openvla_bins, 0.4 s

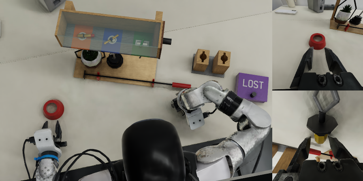R 144 31 1103, -11 5 99, -90 43 -12, 46. L -260 104 1060, -9 -75 65, 100 -10 2, 28. Camera 1085, 0 -27 -96

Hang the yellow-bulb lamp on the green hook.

128 128 128 128 128 128 4 128 127 128 129 128 128 220
